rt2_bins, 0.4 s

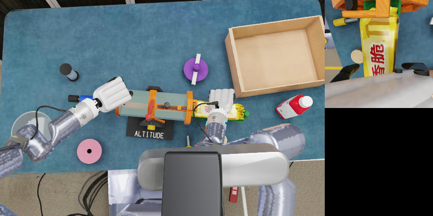R 379 -197 146, -16 3 -99, 98 -11 -16, 79, tips -32 58 154, -33 147 149, -39 82 102, -49 85 83, -67 89 77. L 416 144 225, 1 0 -100, 40 -92 1, 22, tips 38 82 140, 43 120 138, 48 81 97, 58 84 76, 74 85 68. Camera 220 1 1124, 17 0 -99, -3 -100 0

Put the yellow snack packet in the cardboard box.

0 128 129 122 128 129 129 156 128 136 126 128 120 128 128 128 128 128 128 128 128 128 128 128 128 128 128 128 128 232 128 128 128 128 128 128 128 128 128 128 128 128 128 128 128
